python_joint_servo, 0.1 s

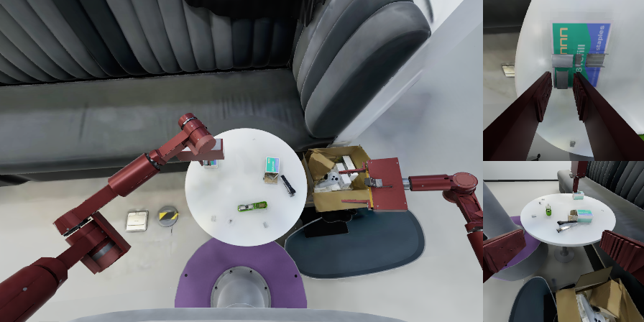R joints 117 -46 -97 -74 107 86 -102, 405 -353 127, 7 88 -47, 100 -8 1, 92. L joints 33 92 -36 -73 -26 95 -54, 521 142 46, 0 0 -100, 4 -100 0, 24. Base. Head 0 69. Camera 225 0 824, 36 0 -93, 1 -100 0
right.servo_j([2.049, -0.811, -1.686, -1.285, 1.864, 1.508, -1.777])
right.gripper.move(0.092)
left.servo_j([0.580, 1.602, -0.633, -1.270, -0.455, 1.660, -0.939])
left.gripper.move(0.024)
base.move(0.000, 0.000, 0.000)
head.move(0.001, 1.198)

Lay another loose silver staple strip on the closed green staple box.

left.servo_j([0.580, 1.602, -0.634, -1.279, -0.456, 1.670, -0.940])
left.gripper.move(0.023)
